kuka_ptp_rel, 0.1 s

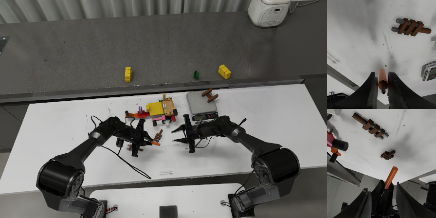R joints 16 90 -45 75 50 38, 263 -41 132, 11 82 -55, -93 -11 -35, 28. L joints -20 90 -52 -47 50 -66, 251 68 110, 3 -59 -81, 96 -21 19, 11. Camera -98 10 933, 53 -1 -85, -5 -100 -2

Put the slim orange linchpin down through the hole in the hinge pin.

R: GRIP(28.4)
L: PTP_REL {A1 0.33, A2 0.12, A3 0.53, A4 -2.25, A5 -0.05, A6 -1.60}
L: GRIP(0.0)
